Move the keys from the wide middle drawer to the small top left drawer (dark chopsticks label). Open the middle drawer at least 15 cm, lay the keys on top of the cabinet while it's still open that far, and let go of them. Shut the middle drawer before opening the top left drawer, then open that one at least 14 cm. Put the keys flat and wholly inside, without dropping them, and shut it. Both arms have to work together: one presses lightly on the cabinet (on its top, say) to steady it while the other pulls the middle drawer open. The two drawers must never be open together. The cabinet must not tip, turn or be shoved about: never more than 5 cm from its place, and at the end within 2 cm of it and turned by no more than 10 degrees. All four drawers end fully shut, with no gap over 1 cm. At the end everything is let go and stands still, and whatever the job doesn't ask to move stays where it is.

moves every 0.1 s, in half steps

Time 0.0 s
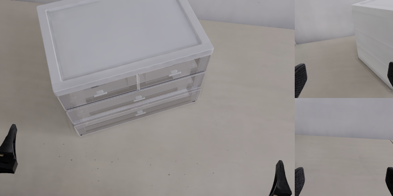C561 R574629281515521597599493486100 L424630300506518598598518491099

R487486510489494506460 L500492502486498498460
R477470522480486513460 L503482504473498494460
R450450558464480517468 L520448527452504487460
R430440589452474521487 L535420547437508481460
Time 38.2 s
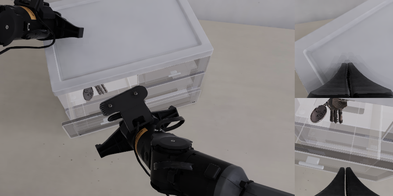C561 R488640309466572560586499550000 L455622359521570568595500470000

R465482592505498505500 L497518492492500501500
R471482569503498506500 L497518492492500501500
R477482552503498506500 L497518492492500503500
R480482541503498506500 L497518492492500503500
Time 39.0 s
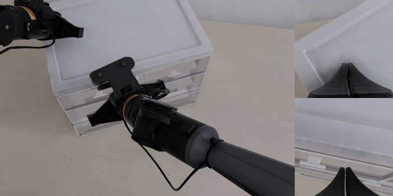C561 R483641325465572560586499551000 L455622359521570568595500470000

R494480511503500506500 L497518492492500501500
R495480511503500506500 L497518492492500503500
R495480509505500505500 L497518492492500503500
R497482508505500505500 L497518492492500501500
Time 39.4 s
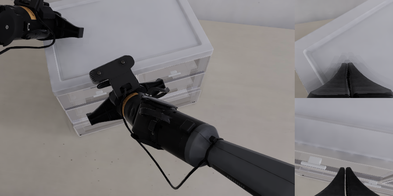C561 R483640325465572560586500551000 L455622359521570568595500470000

R497484507 L497518492492500503500
R497486505 L497518492492500503500
R496488503 L497518492492500501500
R496488503 L497518492492500501500
R509488478500502502500 L497490492496500503500
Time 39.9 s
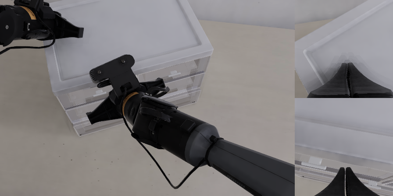C561 R483640326465571561586500550000 L455622359521570568595500469000

R522486454498506500500 L497464494498502500500
R546494441496510499540 L495438491502502500500
R568510436491512493540 L492410489510504497500
R607522456488516490540 L480406473517504493540
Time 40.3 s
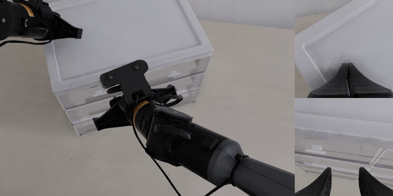C561 R487635320464569563588503547032 L455621357521575563595501468000

R636524476486520488537 L467400456523502491540
R654524488484522488524 L456414444525502490540
R658526491484522488509 L452432436523502493538
R636526489484518490500 L460444449520500495524
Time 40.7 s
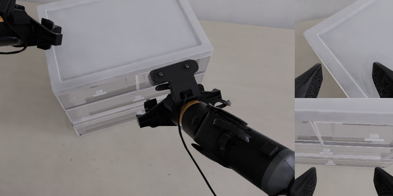C561 R512635319474573563594502535070 L449613346525569567594499465065

R615526485484514490500 L471446464520500495509
R583526484487508492500 L481450482518500495500
R560526481487506494500 L489454494516498496500
R534526481489502494500 L492456501514498496500
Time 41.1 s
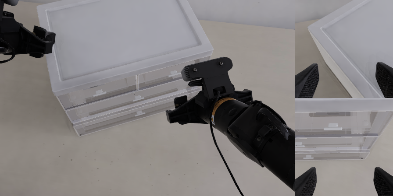C561 R525635320479575563595502530070 L447612343527568569593499464069

R518524481489500495500 L492456503514498496500
R509524480491500495500 L492456503514498496500
R507524481491500495500 L494456503514498496500
R507524481491500495500 L496462503512498498500
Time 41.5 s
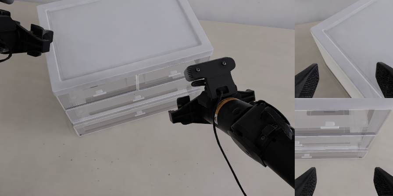C561 R526635320479575562595502530070 L446609343527566570594499465069

R507522481491500495500 L497470505510498499500
R506518483492500497500 L499480504506498499500
R503512490 L499488504
R499506494 L498494502
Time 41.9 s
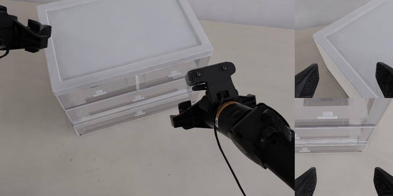C561 R527638318481578560596501530070 L446607343527564572594500465069

hold
hold
hold
hold
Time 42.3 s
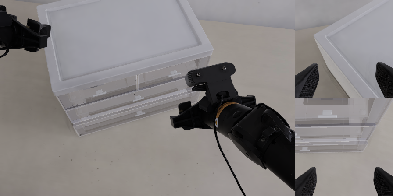C561 R527638318480578559596501530070 L446606343527564572594500466069

hold
hold
hold
hold
